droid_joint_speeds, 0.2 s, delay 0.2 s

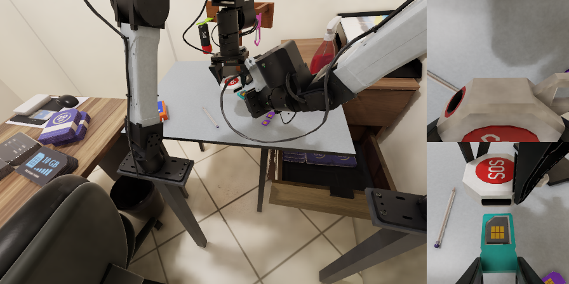R joints 69 98 44 20 24 10, 221 74 107, 65 57 -50, 69 -72 8, 27. L joints -25 114 94 -79 7 -21, 300 148 105, -19 -5 -98, -6 -100 6, 72. Camera -241 4 438, 62 29 -73, 28 -95 -14

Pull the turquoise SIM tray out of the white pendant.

[0.06, -0.40, 0.28, -0.70, 0.00, 0.06, 0.80, -0.01, -0.02, -0.02, 0.03, -0.01, -0.02, 0.69]
